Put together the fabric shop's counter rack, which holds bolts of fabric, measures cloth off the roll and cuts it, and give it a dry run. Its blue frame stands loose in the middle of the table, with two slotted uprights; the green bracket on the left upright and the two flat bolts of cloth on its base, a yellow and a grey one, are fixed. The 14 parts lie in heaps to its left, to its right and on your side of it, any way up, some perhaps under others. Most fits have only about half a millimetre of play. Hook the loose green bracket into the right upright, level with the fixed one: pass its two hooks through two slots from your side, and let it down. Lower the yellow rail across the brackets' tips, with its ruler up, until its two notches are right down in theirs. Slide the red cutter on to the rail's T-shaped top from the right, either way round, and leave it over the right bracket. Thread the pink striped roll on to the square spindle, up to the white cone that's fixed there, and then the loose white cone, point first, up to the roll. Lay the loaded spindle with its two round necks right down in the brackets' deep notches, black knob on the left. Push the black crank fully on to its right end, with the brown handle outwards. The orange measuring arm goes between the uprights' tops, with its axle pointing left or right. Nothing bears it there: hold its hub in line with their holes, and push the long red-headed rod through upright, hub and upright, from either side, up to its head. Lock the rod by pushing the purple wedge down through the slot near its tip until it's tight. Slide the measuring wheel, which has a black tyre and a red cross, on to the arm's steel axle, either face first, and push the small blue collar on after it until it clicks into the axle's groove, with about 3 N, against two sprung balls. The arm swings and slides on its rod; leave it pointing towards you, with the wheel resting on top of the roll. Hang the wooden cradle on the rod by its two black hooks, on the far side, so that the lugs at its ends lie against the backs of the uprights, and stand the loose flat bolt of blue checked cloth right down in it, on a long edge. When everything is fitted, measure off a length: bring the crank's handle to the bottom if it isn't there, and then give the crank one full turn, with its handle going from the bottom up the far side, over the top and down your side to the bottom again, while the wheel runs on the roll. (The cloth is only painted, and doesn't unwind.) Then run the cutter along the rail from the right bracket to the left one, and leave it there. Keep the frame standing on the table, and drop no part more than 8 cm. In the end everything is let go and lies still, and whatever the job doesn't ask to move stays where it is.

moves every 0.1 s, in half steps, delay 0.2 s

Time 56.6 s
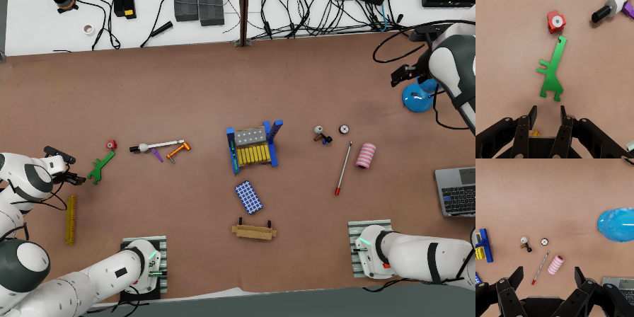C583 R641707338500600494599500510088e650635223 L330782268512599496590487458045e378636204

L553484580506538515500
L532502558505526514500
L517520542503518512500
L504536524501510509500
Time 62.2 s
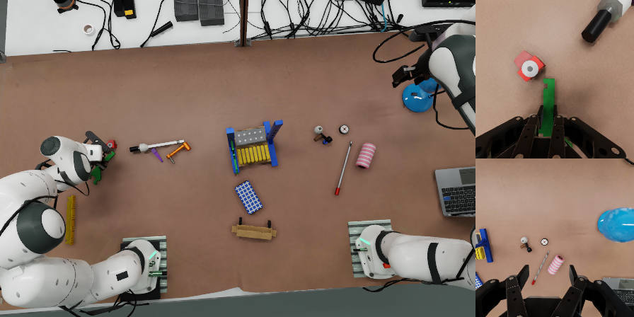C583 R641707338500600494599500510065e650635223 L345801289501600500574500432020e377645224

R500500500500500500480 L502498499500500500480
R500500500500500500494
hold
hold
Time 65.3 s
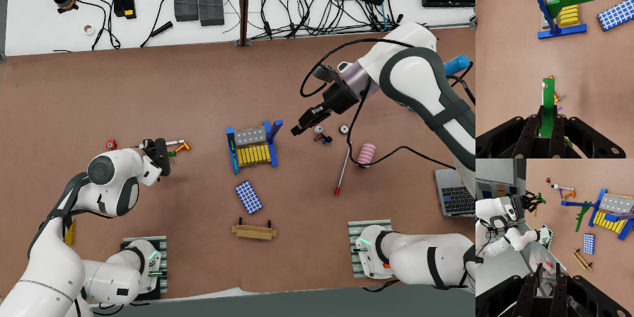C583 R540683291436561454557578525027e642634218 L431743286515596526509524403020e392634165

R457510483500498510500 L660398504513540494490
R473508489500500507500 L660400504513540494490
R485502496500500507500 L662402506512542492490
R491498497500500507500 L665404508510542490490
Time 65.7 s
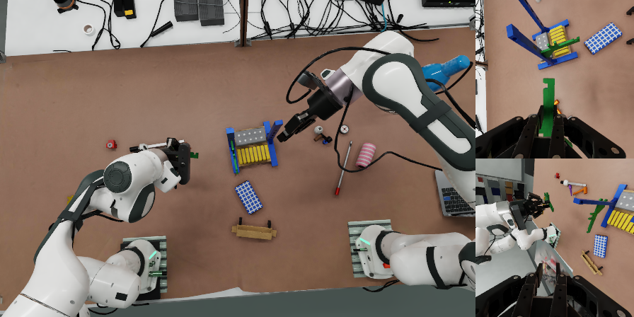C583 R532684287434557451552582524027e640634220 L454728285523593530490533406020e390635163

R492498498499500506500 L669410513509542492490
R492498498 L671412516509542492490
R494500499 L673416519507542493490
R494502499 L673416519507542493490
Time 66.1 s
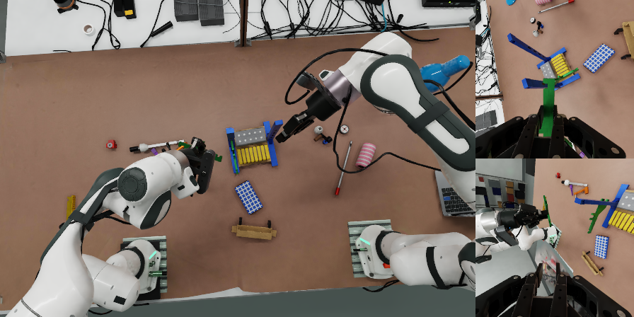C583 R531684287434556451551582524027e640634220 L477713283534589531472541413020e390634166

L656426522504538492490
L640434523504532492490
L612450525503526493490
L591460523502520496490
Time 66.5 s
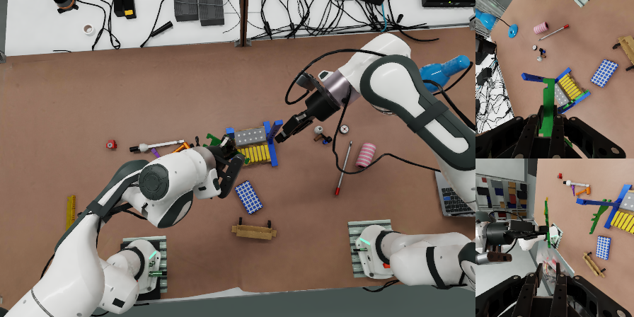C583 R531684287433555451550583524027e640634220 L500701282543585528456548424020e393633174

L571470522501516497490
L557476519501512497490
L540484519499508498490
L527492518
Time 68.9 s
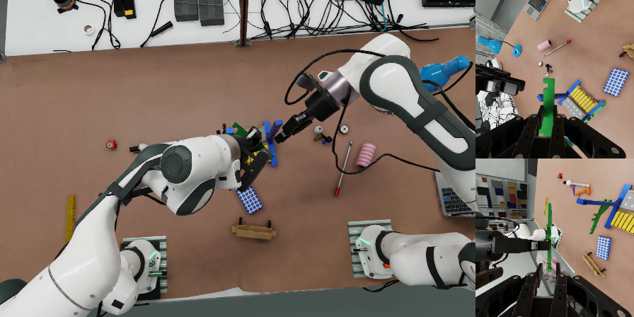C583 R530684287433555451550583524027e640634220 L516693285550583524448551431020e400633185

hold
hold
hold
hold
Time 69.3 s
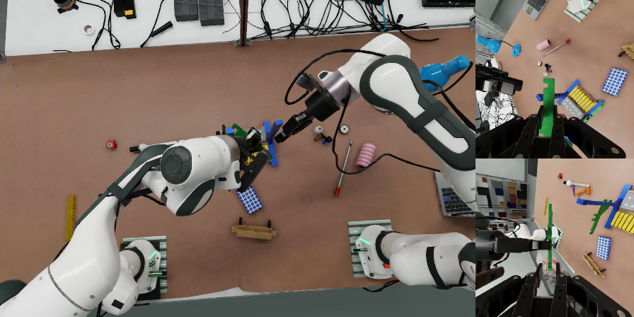C583 R530684287433555451550583524027e640634220 L516694285549584524448550431020e400633184

R490508490
R478518479500502500500
R463528467
R455538458
R457538459
R464536462
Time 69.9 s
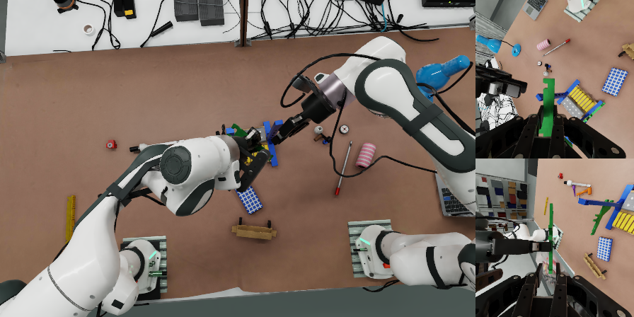C583 R527686285433555451550583525027e639634220 L516694285549584524448550431020e400633184

R472528470
R479524476
R484520480
R486518483
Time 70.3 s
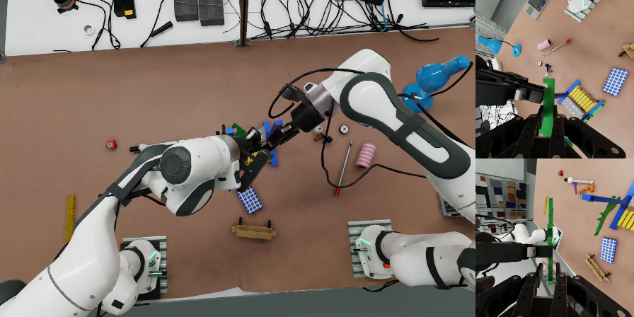C583 R522690280433555451550583525027e638634219 L516693285550584524448551431020e400633184

R490514485
R494510487
R498508489
R499508491
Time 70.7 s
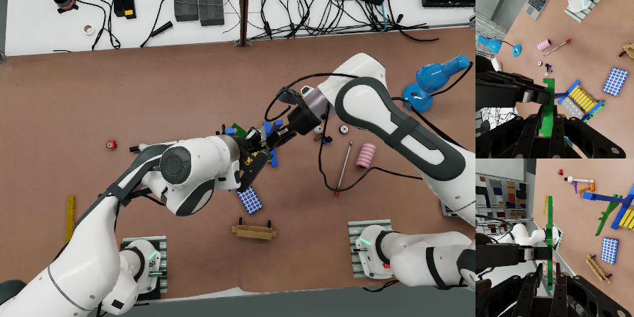C583 R520691279433555451550583524027e638634219 L516693285550583524448551431020e400633184

R499508491
R499508491
R499506491
R500504493
R504500495
R506498498
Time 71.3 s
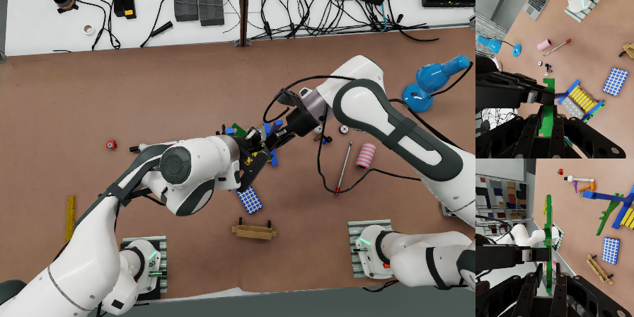C583 R519692278433555451551583523027e638634219 L516694285550583524448551431020e400633184

R506496498
R506496498
R505496497
R502498496
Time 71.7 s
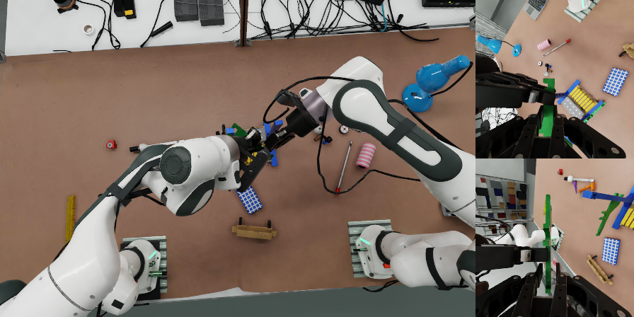C583 R519693278432555451550583523027e638634218 L516694285550583524448551431020e400633184

hold
hold
hold
hold
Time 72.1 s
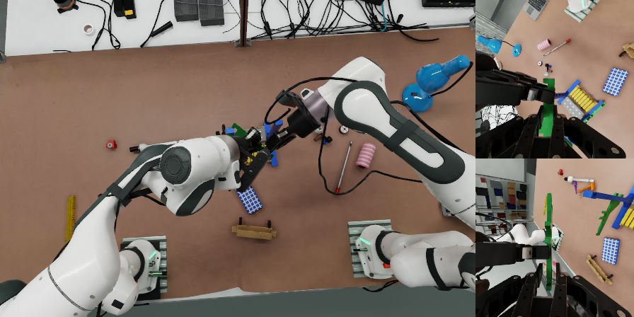C583 R520692278432555451550583524027e638634217 L516694285550583524448551431020e400633184

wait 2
R498500501499500503474
R498500501499500503474
R499500503500500500475
R499500503500500500489
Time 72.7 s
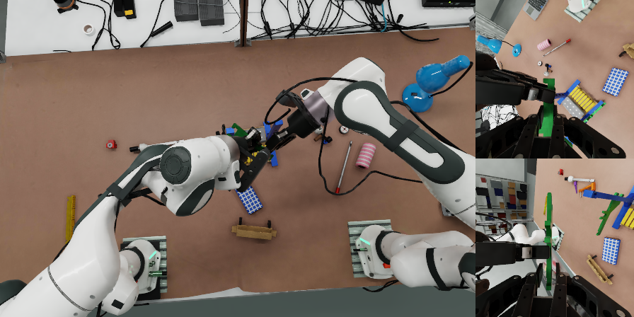C583 R520692278432555451550583524026e638634217 L516694285550583524448551431020e400633184

R499500503500500500491
R499500503500500500491
R499500503500500500491
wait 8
L500500500500500500516
L500500500500500500516
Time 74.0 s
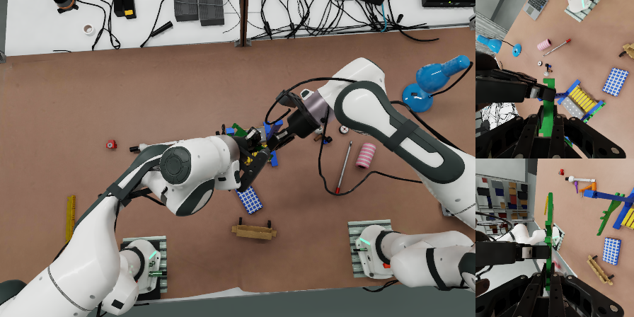C583 R519692278432554451550584524009e638634217 L516694285550583524448551431020e400633184

L500500500500500500516
L500500500500500500508
hold
hold
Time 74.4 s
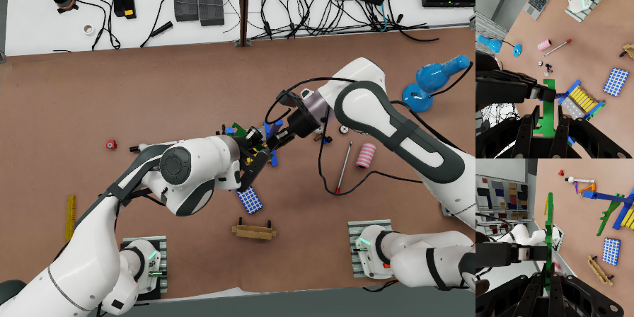C583 R519692278432554452550584524009e638634217 L516693285550583524448551431036e400633184

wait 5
R507514495499502488491 L491486497
R512530492501506477491 L483470492
R524562489503514454491 L465442485
R531588486506522438491 L451418475
R542616481515530422491 L433412505481498501500
R552634474522534412491 L418414537464494500500
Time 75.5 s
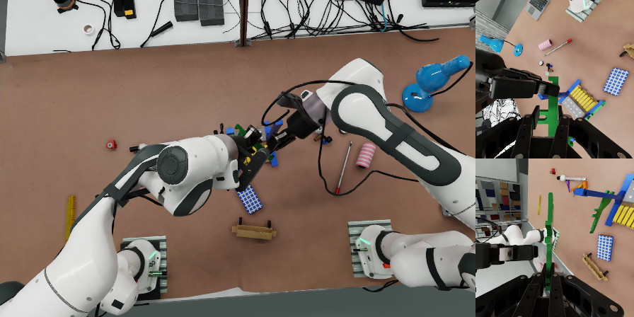C583 R521697278437562453559578523009e638634217 L514690285550583525449551431036e399632184

R563652469535538410491 L414464580446492496500
R571660466546538415491 L422510616436492491500
R577664467558532429491 L446574627439494486500
R584664467563528440491 L466618627445496484500
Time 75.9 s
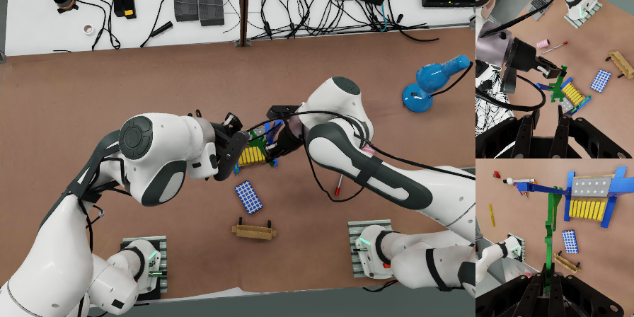C583 R526715276460585465586548519009e636634216 L502680287547587516452541423036e396632182

R588662469567518456491 L483646609456498482500
R590658472567512471491 L488652588462498480500
R584636474558502485491 L488648571469498480500
R579616477549498493491 L482642563474498479500
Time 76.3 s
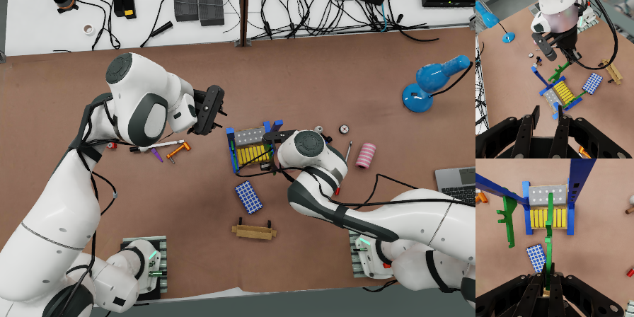C583 R534744272491600499599509515009e634634212 L489698307552585493460517410036e402635203

R560574500536496500491 L483640560478498479500
R542544522526496502491 L483644560481496476500
R524514539517498503491 L486652561484496477500
R512500553511500502491 L486656561487494477500
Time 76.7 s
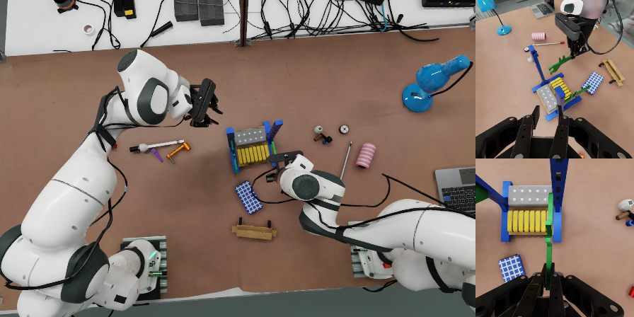C583 R543764269496598520599501517009e633634211 L484723316557580483463506407036e406641217

R507498542507502503491 L489656558488494479500
R503500525 L492650559490494478500
R499500513 L498626554493496478500
R500500507 L503606551495496479500
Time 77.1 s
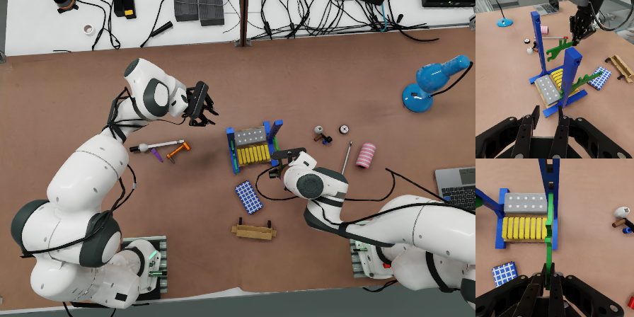C583 R545764274495597524599501517009e634634212 L479748322563575478467500406036e408649230

R500498507 L508576543498496482500
R500498507 L512554538500496483500
R502498506 L516524530501498484500
R502500503 L517502522503498486500
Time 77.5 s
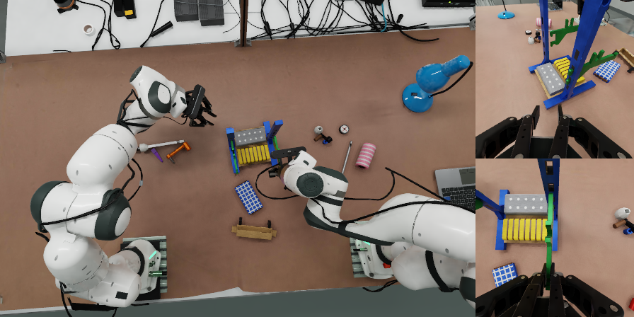C583 R545765275495597524598501518009e633634212 L476768327566571476469497405036e408659241

L518488519503500486500
L517482515503500486500
R502502496 L516482513503500486500
R501502494 L515486511503500486500
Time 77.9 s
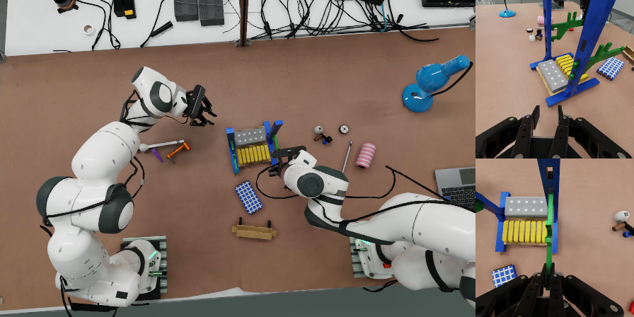C583 R545764276494597526598501518009e634634212 L476771328567571476469497405036e408662244

R501502494 L511490509502500489500
R501502494 L506496505500500493500
R502500496 L504500502
hold
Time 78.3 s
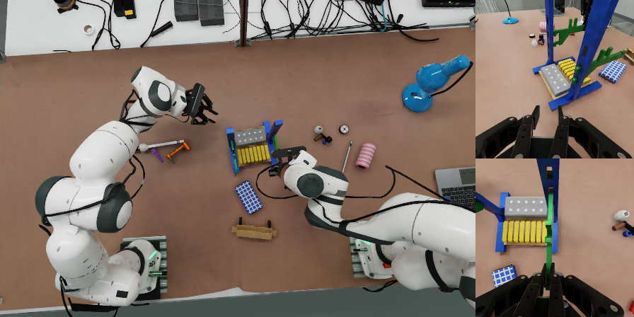C583 R545764276494597526598501517009e633634213 L478769330570568477470499405036e408662244

hold
hold
hold
hold
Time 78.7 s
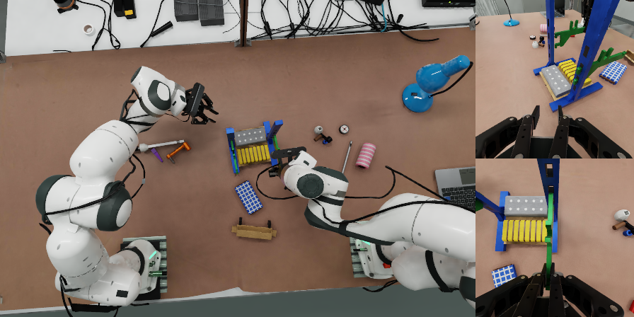C583 R545765276494597525598501517009e633634213 L478769330571567477470499405036e407663245

hold
R501498502
R501498504503498501491
R500498507
R500498510
R502498511
R502498511
R501500509
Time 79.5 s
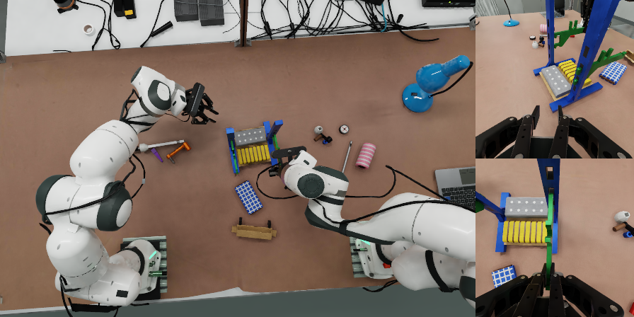C583 R545765276494596526598501518009e634634213 L479769330571567477469499405036e407663245

R500502507
R497502507
R495502506
R495500506
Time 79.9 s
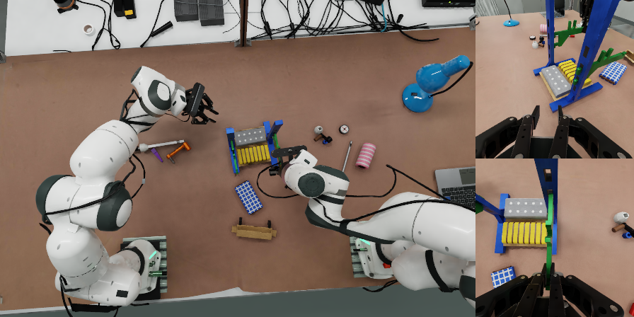C583 R545764277494596526598501518009e634634213 L479769330571567477469499405036e407663245

R495498506
R496498508
R498498508
R497500509
R497502509
R493502507
R491502508
R491500508
R491498508
R492498510
R493500512
R493500512
R492500510
R492500510
R491500508
R491500508
R493502507
R493502507
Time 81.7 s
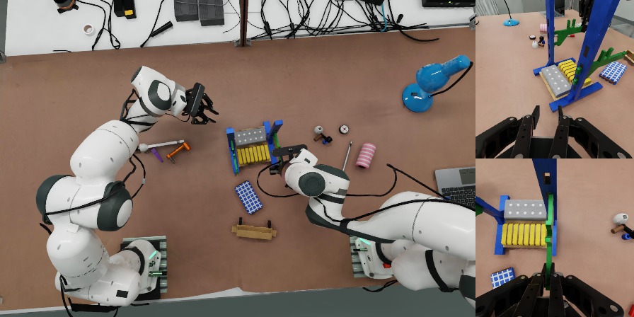C583 R545764278494596527598501518009e634634213 L479769330571567477470499405036e407663245

R494500509
R496500508
R497498509
R502500503
R505502497
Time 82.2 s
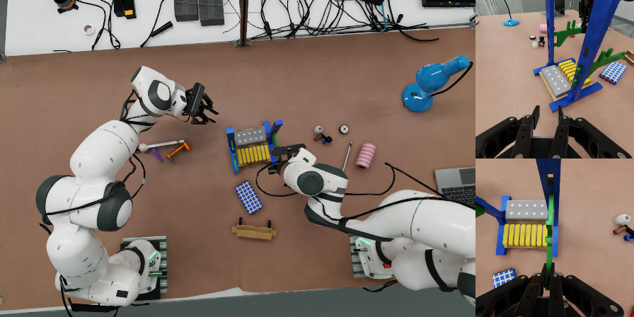C583 R544764279493596527598502518009e633634214 L479769330571567477470499405036e407663245

R507502493
R509500492
R507500493
R507500493
R506500498502498499491
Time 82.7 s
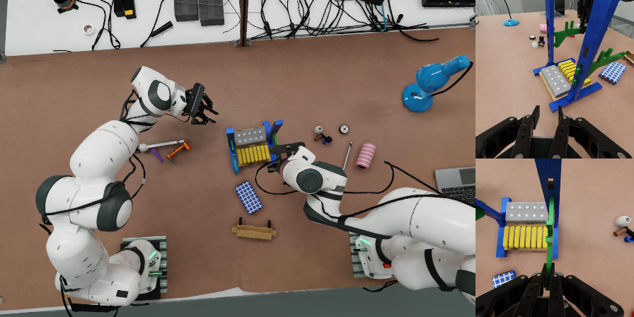C583 R544764280494596527598502518009e633635215 L478769330571567477470499405036e407662245

R503500505503496501491
R502498513
R501498519
R499498523
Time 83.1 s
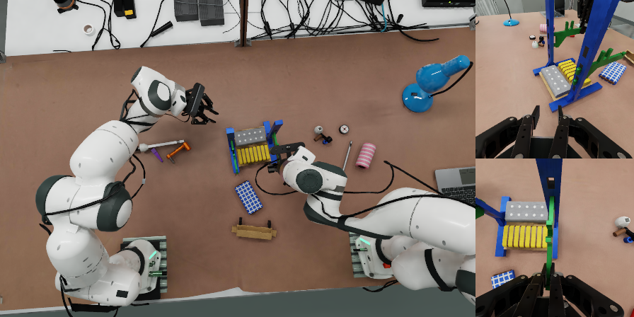C583 R544765280494596527598501519009e633635215 L478769330571567477470499405036e407662245

R497498524
R496498527
R495498528
R494498526
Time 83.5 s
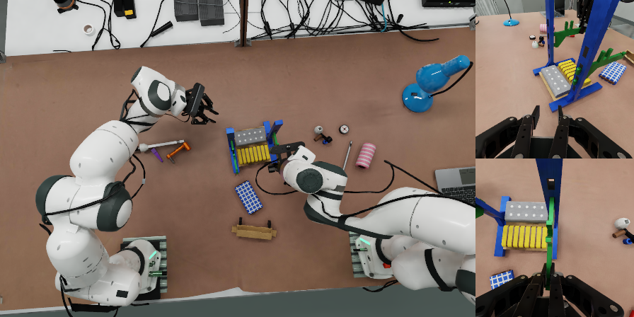C583 R544765281494596527598500520009e633635215 L478769330571567477470499405036e407662245

R495500521498500501491
R494502516
R495504513
R495504513497502502491
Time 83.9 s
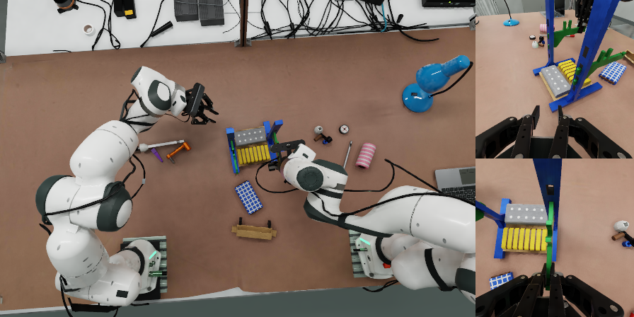C583 R544764282494596527598500520009e633635216 L478769330571567477470499405036e407662245

R495506513
R495506511
R497506502496502501491
R497504499
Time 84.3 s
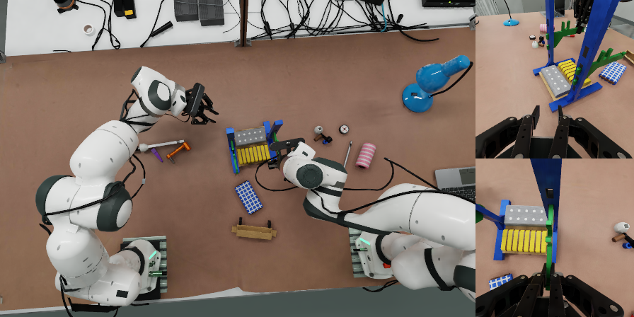C583 R544764284494596527598500520009e632635217 L478769330571567477470499405036e407662245

hold
R497502499496502501491
R497504499
R497504499494502502491
R497504499494502502491
R497506499
R497506499497502502491
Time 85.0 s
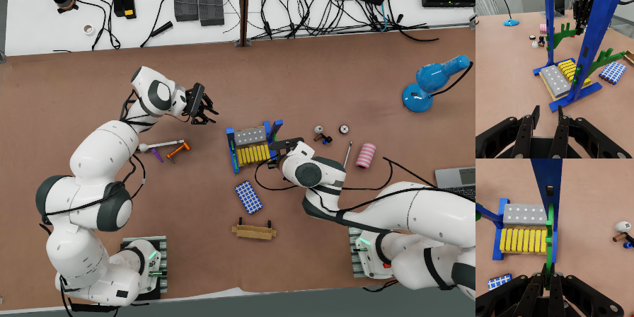C583 R544765284494596526598500521009e632636218 L478769330571567477470499405036e407662245

R497506499
R497504499
R497502499
hold
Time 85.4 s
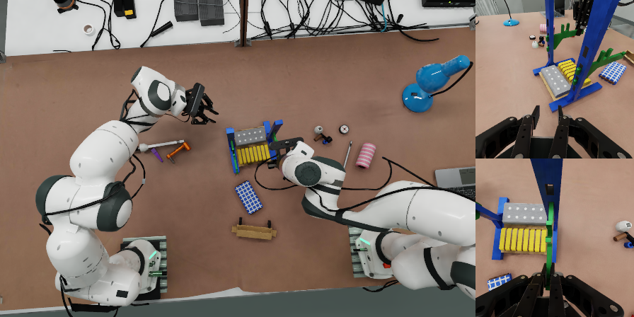C583 R544766284495597525598500521009e632636218 L478769330571567477470499405036e407662245

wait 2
R497502499499502503514 L500500500500500500516
R497502499499502503513 L500500500500500500516
R497502499499500503513 L500500500500500500514
hold
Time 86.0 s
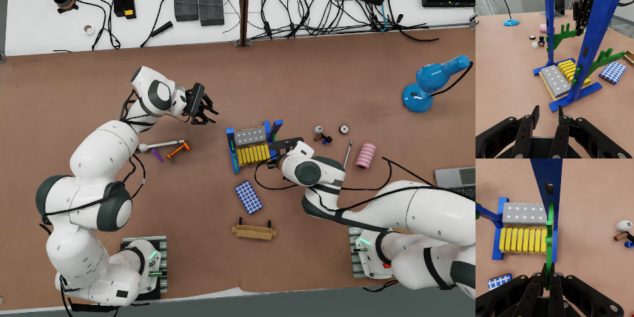C583 R544766284494597525598501520013e632636219 L478769330571567477470499405044e407662245

R498502494
R499502491
R499500491
R500500493
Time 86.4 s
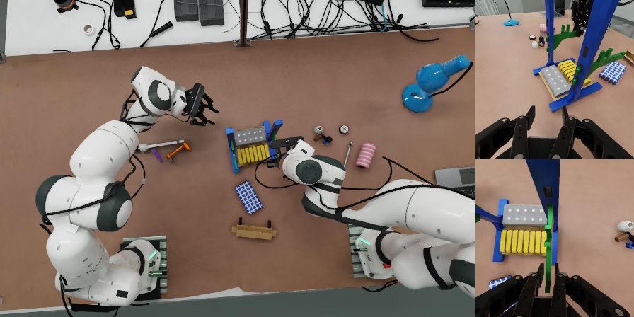C583 R544766285493597525598502519022e631636219 L478769330571567477470499405051e407662245

R500500493
R500500493
R501500494
R506482491501500497500 L481498486499496503500
